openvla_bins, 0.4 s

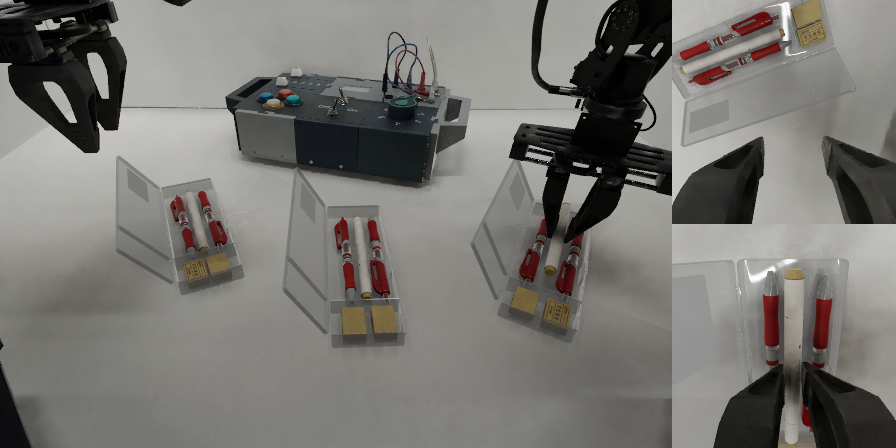R 257 7 457, 0 80 60, 86 31 -41, 11. L -221 -94 364, 0 80 60, 4 60 -80, 39. Camera 312, 0 -81 -59

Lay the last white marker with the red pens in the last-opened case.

128 128 128 128 128 129 0 128 128 128 128 128 128 147
